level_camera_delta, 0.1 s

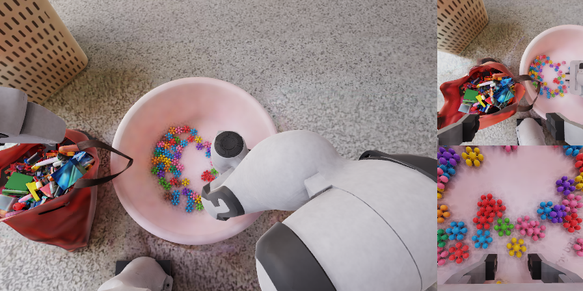R 23 838 162, 0 100 0, 5 0 100, 36. L -354 430 132, -2 100 -1, 100 2 1, 77. Camera 871, 0 96 27, 100 0 0

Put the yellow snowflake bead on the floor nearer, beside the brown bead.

R497517506500500499501 L500500500
